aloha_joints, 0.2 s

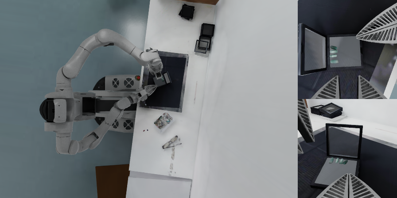R joints -75 -12 -47 -109 30 -44 -29, 552 155 37, 75 43 -50, 49 -87 0, 0. L joints 10 59 80 -94 -15 50 -70, 555 258 85, 7 -20 -98, -95 -31 0, 31. Camera 495 112 2003, 0 -3 -100, 100 1 0
[0.172, 1.025, 1.397, -1.645, -0.257, 0.878, -1.229, 0.26, -1.310, -0.203, -0.828, -1.906, 0.519, -0.762, -0.507, 0.00]

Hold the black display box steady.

[0.170, 1.026, 1.398, -1.646, -0.259, 0.878, -1.228, 0.26, -1.310, -0.203, -0.828, -1.906, 0.519, -0.762, -0.507, 0.00]
